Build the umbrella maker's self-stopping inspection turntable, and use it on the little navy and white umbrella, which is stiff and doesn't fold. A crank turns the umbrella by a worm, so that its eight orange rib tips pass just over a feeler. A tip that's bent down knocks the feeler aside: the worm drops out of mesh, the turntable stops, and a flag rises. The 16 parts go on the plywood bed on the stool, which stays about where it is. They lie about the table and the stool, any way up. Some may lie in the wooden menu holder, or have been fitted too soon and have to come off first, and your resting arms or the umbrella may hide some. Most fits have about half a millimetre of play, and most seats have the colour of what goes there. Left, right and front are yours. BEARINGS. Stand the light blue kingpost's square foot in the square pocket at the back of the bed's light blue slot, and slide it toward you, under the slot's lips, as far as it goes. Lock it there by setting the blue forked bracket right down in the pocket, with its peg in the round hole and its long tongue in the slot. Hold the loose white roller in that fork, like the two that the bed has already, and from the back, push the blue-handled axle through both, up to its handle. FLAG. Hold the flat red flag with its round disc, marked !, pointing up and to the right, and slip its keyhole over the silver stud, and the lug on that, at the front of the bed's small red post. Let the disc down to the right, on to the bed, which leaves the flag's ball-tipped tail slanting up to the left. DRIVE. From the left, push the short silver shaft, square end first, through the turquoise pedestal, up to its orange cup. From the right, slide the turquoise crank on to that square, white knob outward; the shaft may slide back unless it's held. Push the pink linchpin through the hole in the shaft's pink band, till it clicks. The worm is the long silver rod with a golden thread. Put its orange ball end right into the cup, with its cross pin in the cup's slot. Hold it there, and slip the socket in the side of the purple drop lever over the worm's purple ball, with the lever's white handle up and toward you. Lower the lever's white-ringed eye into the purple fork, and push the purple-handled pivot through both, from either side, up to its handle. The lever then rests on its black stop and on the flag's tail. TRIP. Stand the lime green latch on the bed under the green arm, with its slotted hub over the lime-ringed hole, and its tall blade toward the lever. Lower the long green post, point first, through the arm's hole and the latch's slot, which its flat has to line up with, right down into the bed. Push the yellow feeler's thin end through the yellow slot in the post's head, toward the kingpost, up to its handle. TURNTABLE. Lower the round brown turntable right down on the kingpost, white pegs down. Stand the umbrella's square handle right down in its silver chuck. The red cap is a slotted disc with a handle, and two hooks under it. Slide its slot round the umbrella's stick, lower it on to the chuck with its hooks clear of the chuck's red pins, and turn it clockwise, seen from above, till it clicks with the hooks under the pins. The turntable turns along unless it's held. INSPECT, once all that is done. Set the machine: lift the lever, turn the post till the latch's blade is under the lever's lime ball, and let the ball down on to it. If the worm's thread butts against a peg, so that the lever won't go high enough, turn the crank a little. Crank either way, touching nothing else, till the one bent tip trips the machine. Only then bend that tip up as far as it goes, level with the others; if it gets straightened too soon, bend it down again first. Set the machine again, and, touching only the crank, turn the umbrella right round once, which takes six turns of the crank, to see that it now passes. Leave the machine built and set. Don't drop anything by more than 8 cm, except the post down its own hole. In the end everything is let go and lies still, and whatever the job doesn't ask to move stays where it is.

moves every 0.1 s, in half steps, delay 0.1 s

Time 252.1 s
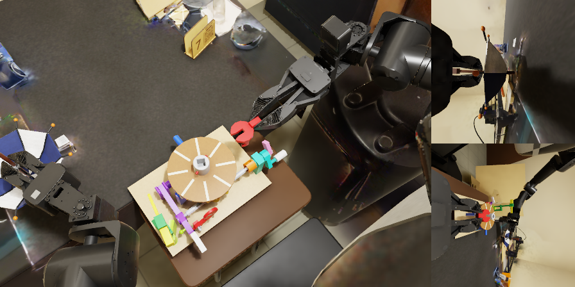C565 R515661331422527444442501581013e633622319 L390666314416525549450500414008e455621202

L500496500
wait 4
L512480507514510486493
L524460515530520473493
L538446510540522463493
L552452506544524456493
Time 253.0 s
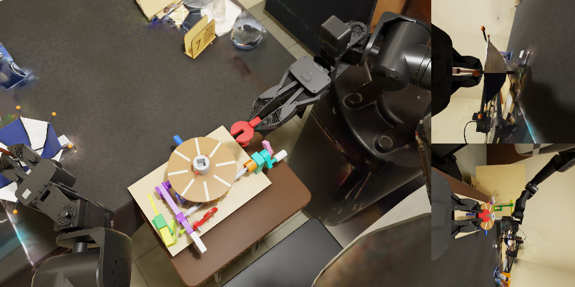C565 R515661331422527444442501581013e633622319 L394660316425528560443520420008e453617196

L562456506543524450493
L560460502540520447493
L564458503538516446493
L566458502537514445493
L567460503537512442493
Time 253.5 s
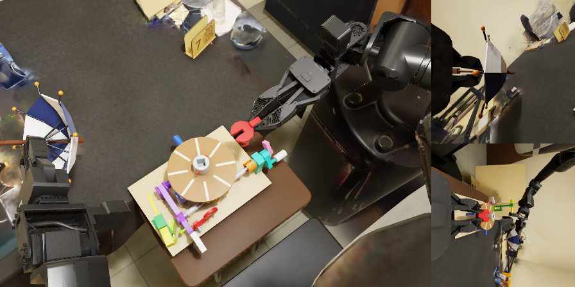C565 R515661331422527444442501581013e633622319 L411650319453531583455572448008e451608183

L564460500532510441493
L568462501531510440493
L570460503532508438493
L574464501529506436493
L574464501527504435493
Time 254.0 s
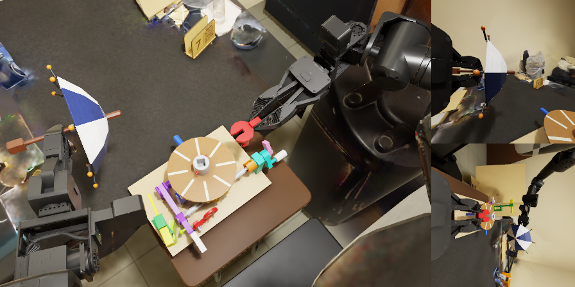C565 R515661331422527444442501581013e633622319 L429641319477524594503597476008e452603175

L574462501527502435493e543534476
L575462499527502435493e554546477
L578464499526500433493
L581464499526498433493
L587464498529498433493
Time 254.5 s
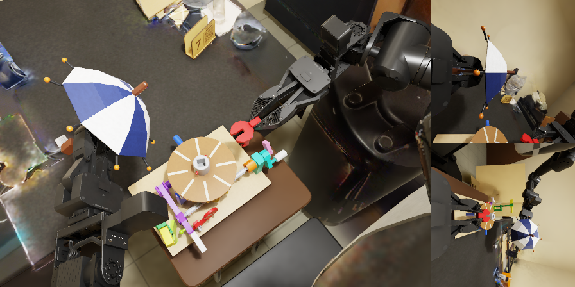C565 R515661331422527444442501581013e633622319 L449632320490511599559581497008e464611170

L589466498529498433493
L595470497529496433493
L601470497531496433493e608556497
L609480493536498434493e621552503
L611488490537496435493
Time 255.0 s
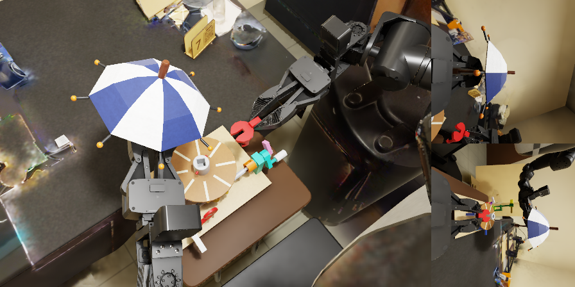C565 R515661331422527444442501581013e633622319 L473623319488489599593532515008e484624169

L590544488525498453493
L567586487517500470493
L529604493504498485493
L510592500
L499562502
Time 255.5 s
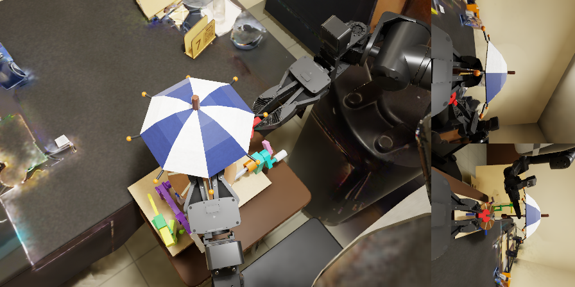C565 R515661331422527444442501581013e633622319 L489636316481476595598500519008e503631173

L500546500
L502522501
L502508501
hold
hold
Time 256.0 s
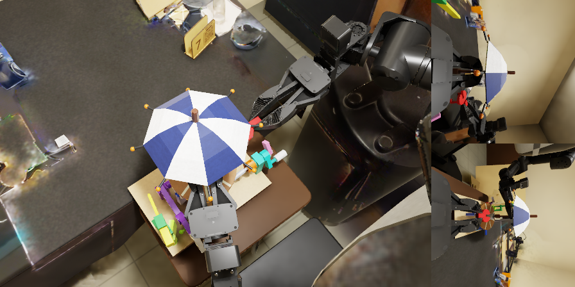C565 R515661331422527444442501581013e633622319 L488643316481476595598500520008e504633176

hold
L502510501
L502520501502502501493
L502520501
L502516501
L502510501
L502512501
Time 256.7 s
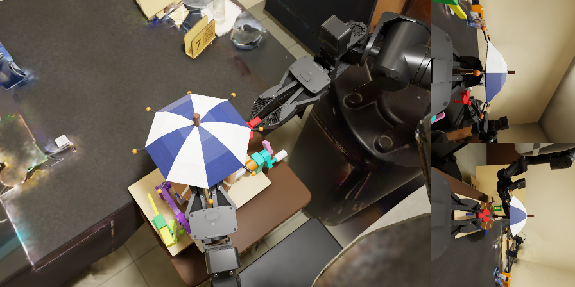C565 R515661331422527444442501581013e633622319 L489647316482476595598501519008e504634177

L500510500
L500512500
L500506500
hold
hold
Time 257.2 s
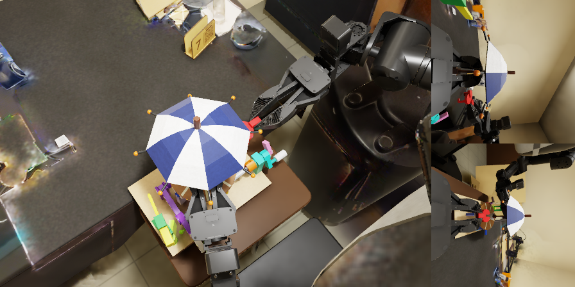C565 R515661331422527444442501581013e633622319 L489649316482476595598501519008e504635179

hold
L502508501
L502516501
L500522500
L499520502
L499512502
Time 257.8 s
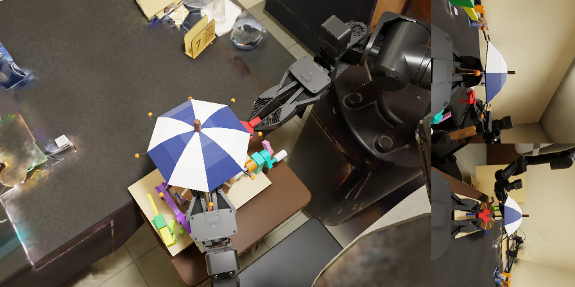C565 R515661331422527444442501581013e633622319 L489652316482475595598500519008e504636180

L500504500
L500504500
L500504500
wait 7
R477500487
R457502473
R445498460500496503490
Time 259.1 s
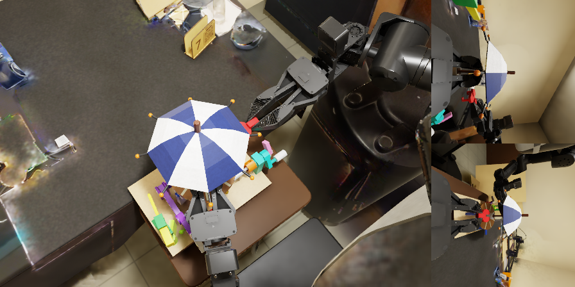C565 R512661330422527444442501582013e632623319 L489652316482475595598501519008e504636181

R443498462
R453498469500496503490
R465498474
R482500488
R491500495
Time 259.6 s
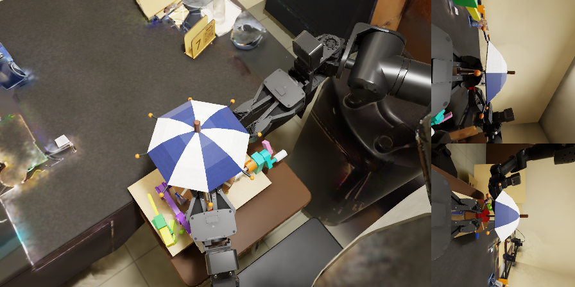C565 R502661322423526442440500580013e626627318 L489652316482475595598501519008e504636181

hold
hold
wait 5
R492500494
R482500488
R477498481
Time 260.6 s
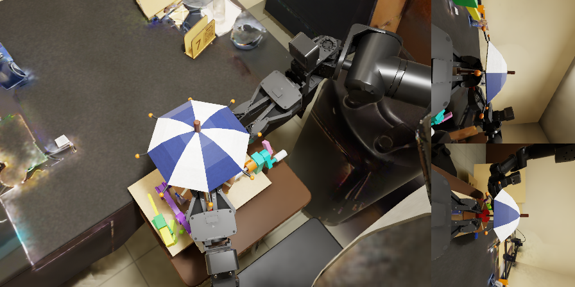C565 R500661321423526442440500580013e624627318 L489652316482475595598500519008e504636181

R477496481
R478496482
R479498485
R486500489
R497498495
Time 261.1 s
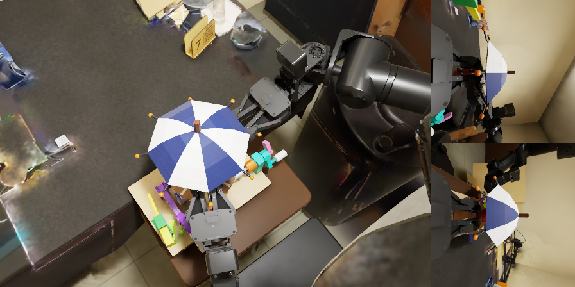C565 R495661317423526442440500580013e621629318 L489652316482475595598501519008e504636181

hold
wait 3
R502504501
R502510501498502499490
R503514500
R501514498
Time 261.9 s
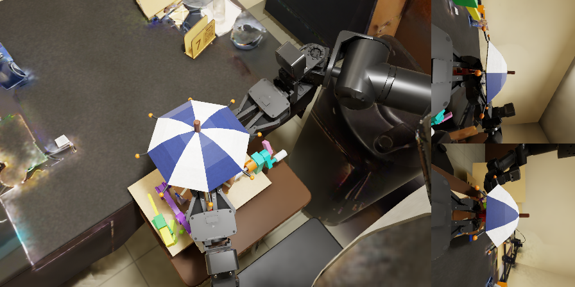C565 R494662317422526443440500580013e621629317 L489652316482475595598501519008e504636181

R500510500
R500504500
hold
hold
R500508500
R500516500
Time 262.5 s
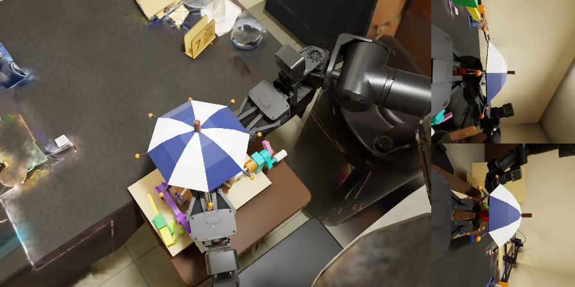C565 R494663317422526443441500581013e621629317 L489652316482475595598500519008e504636181

R500520500
R500518500
R500514500
R500508500
R500502500
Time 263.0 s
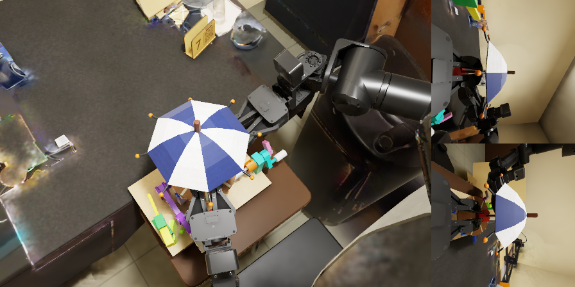C565 R494667317422526443441500581013e621630316 L489652316482475595598500519008e504636181

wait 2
R503502497500516500490
R505500494500532500490
R509502492500540500490
R509502492500540500490
R508500491498540499490
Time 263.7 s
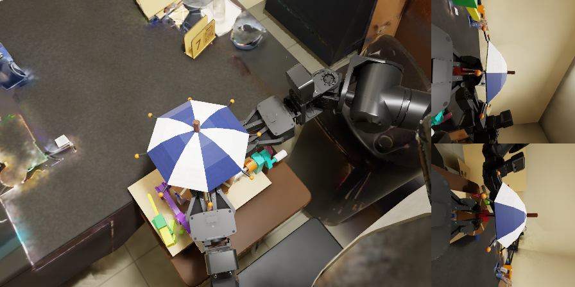C565 R495667316411526461460500592013e629630308 L488652316482475595598501519008e504636181

R509500489498540499490
R507500488500540500490
R504500488500540500490e527506416
R504500488498540499490e515508412
R503500490497542500490
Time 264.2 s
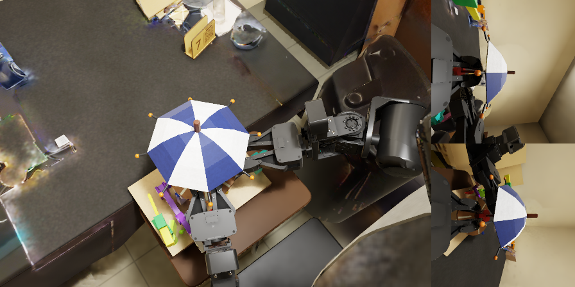C565 R495667314404526496495500600013e639631291 L489652316482475595598501519008e504636181

R502500488497538500490
R502502488498536499490
R501500493500520500490
hold
hold
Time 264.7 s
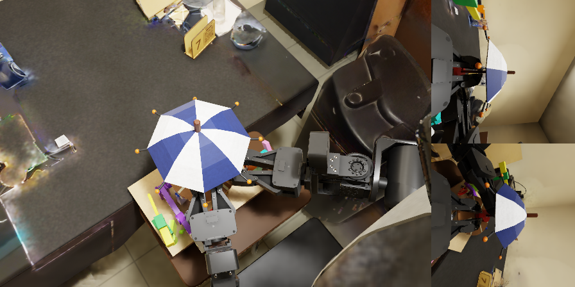C565 R495667312406526521522500597013e639632276 L489652316482475595598501519008e504636181

hold
hold
R501500498500500500514
R501500498500500500510
R500500500500500500508
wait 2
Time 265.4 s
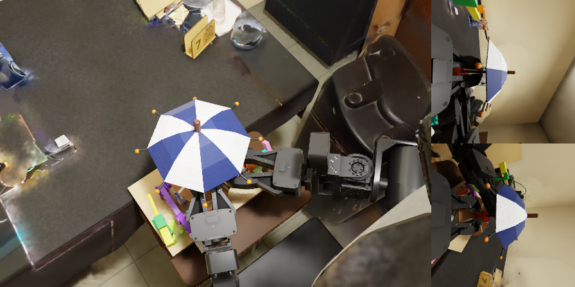C565 R496667312406526521522500597021e640631276 L489652316482475595598501519008e504636181

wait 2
R521494496
R542488490
R560492502
R566496517
R568498524
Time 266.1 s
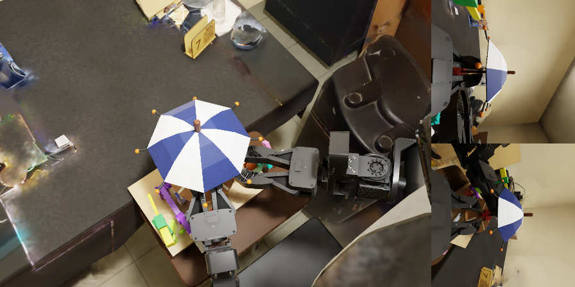C565 R504664312406525521522500598021e647626275 L489652316482475595598501519008e504636181

R565498522
R554498516
R544500512e528472491
R525500507e512486489
R509502505
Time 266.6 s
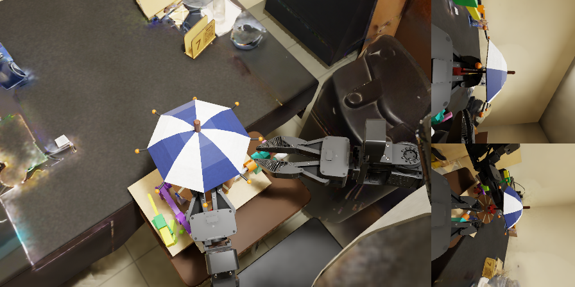C565 R517663316406526521522500598021e656618276 L489652316482475595598501519008e504636181

hold
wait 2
L503500500500508500493
L503500500500516500493
L503500500502512501514
L502500501502504501509
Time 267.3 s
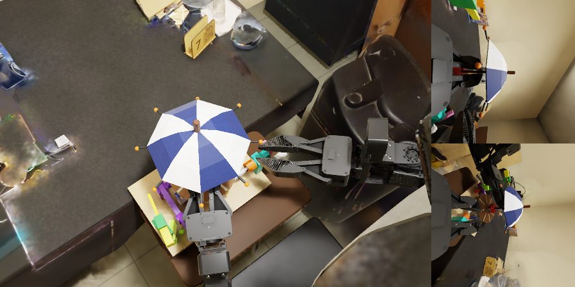C565 R517663317406526521522500598021e656618276 L489653316488475596599500513008e501636180

L502498501500500500507
L500480503
L500478500
L500480500
L499486502
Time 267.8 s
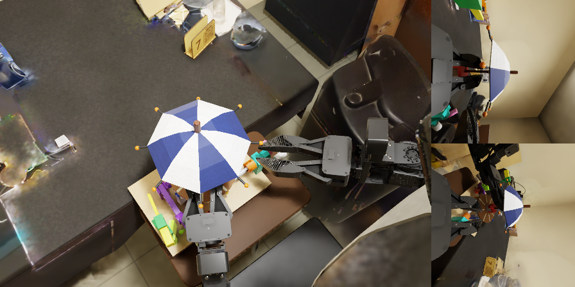C565 R517663317406526521522500598021e656618276 L489654316488477597599500512015e501635180

L502496478
L504502457
L509514435
L510518424
L511520419
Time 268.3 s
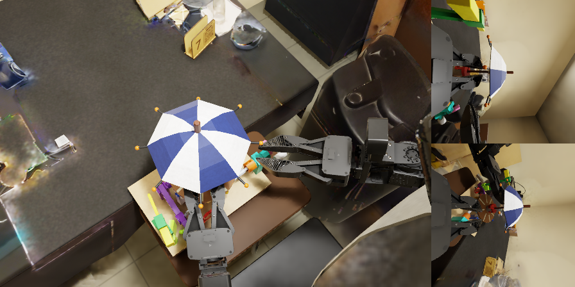C565 R517663317406526521522500598021e656618276 L490654307488475596599500512015e501633175

L509522419
L508520424
L508520427
L508516442
L505514455e515488484
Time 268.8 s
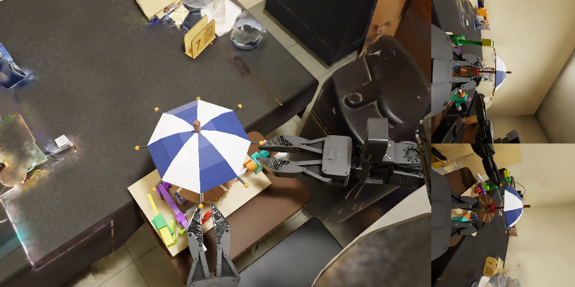C565 R517663317406526521522500598021e656618276 L492657288488475596599500512015e502627167

L503506477e513494493
L499504492
hold
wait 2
R489510478477492502500 L477506487494498501500
R478520454457486506500 L457512473486496501500
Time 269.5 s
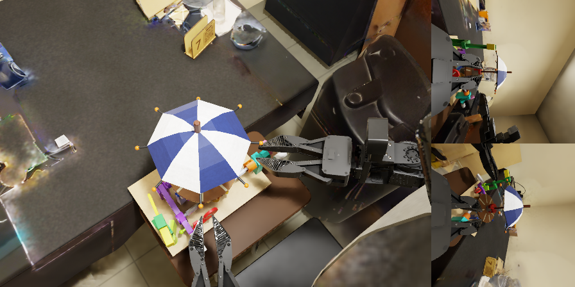C565 R517664316406526519521504598021e656618276 L492659284488476596599501512015e502624163

R468526444443480503500 L428518452472496503500
R464532430435476501500 L408518439465496502500
R460526432434476498517 L412504437458504502518
R459532430431476493517 L429492442453514498518e378344447
R456528434432476489513e427552526 L480476471458524492514e374346480
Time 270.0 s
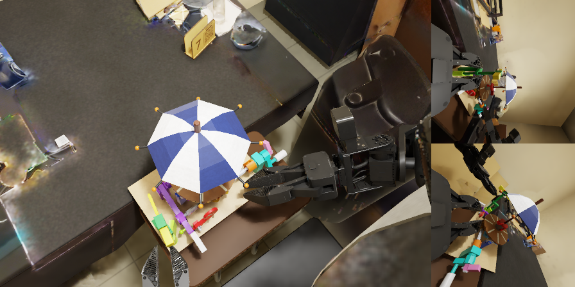C565 R510672298405528484503558582029e648625281 L472663271486506599599504514024e486605152

R458530435434476483505e415554526 L522474495463530488505
R455526441441478481500 L532484521479522491500
R454526445447480480500 L523498539493512497500
R456520459469488488500 L508504525
R458516476489496494500 L504498511
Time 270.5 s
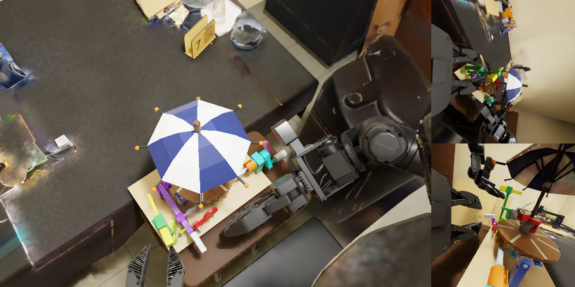C565 R500679280416524451503592540038e628637287 L473660272502527596600500498033e464583153

R476510485
R492504494
R500504500
R500504500
R500504500
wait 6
R483506489 L502506520
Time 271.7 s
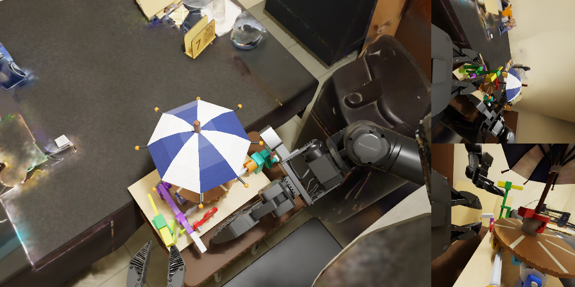C565 R496681277417524450505593537038e622639287 L473660273503527596600499497033e464584153

R466510478499500502500 L501512540502502501500
R460506473 L503508547
R463506475 L502510542
R477504487499500502462 L501504524500500500467
R491500495499500502462e497500507 L499500507501500498467
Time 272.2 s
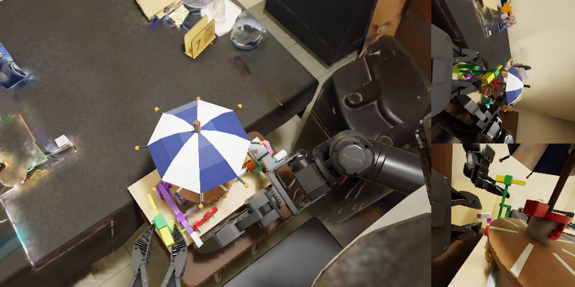C565 R488683273417524449504593537033e616641286 L474663281503527596600500497028e463590156

R499498502500500500471e502498510 L500500500500500500476
R502500501500500500485 L498500499500500500490
R502500501500500500485 L498500499500500500490
R500498500500500500485 L500500500500500500490
hold
hold
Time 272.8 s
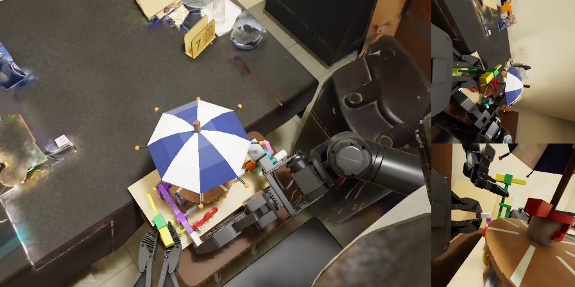C565 R488683272417524449504593537016e616641287 L474663282504527596600500496011e463591156

hold
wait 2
R500488503493500497490
R499476504485500490490
R496472505483500486490
R495472506482500488490
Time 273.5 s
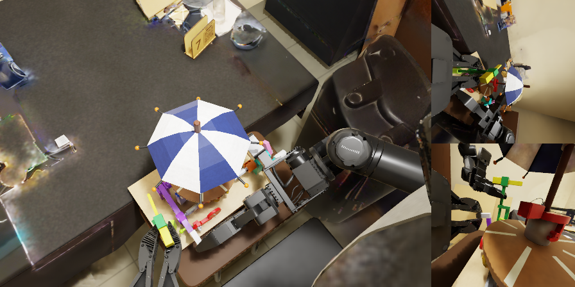C565 R488680273418524448509595530016e614641287 L474663282504527596600500496011e463591156

R497472507482500488490e486500520
R495472509482500488490e489498527
R497476507484498487490
R494478508486498489490
R496488505492500494490
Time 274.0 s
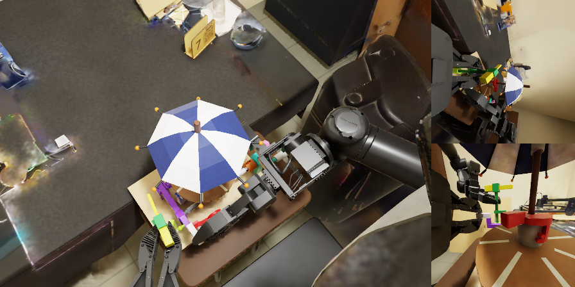C565 R487672275421524444520597515016e610641290 L474663282504527596600500496011e463591156

Re504498511
Re507498511
hold
hold
hold
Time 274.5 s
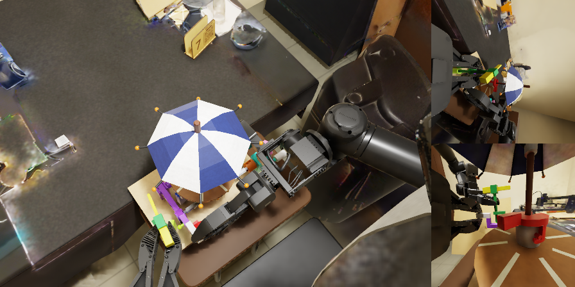C565 R487671275422525443521597513016e610641291 L474663282504527596600500496011e463591157

L500500500500514500490
L501500498500528500490
L501500498502532501490
L500500500502532501490
L500500500500532500490
L501502498499532502490
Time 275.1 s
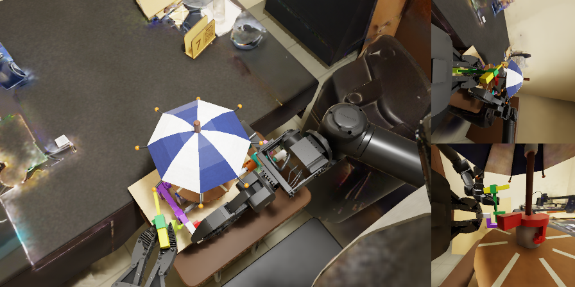C565 R486671275422525443521597513016e610641291 L475663282526526593596499473011e457589161

L501502498500532503490
L501502498502532501490
L500500500500530500490
L500502500500530500490
L501502498500530500490
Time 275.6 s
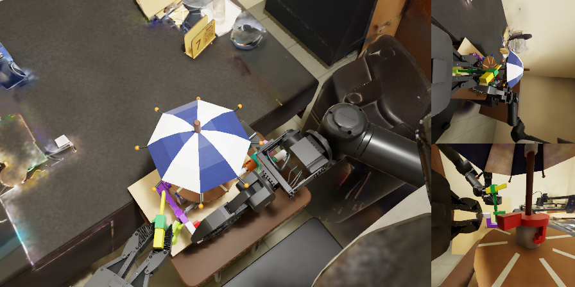C565 R486671275422525443521597513016e610641291 L475663281552526582585500447011e454592166

L498502499500530500490
L498502499500530500490
L498502499500530500490
L498502499500530500490
L498502499499528502490
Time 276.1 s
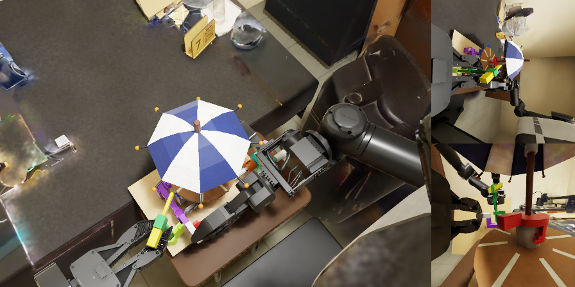C565 R486671275422525443521597513016e610641291 L476663281572525564567499425011e454602171

L498502499500516503490
Le505512507
hold
hold
hold
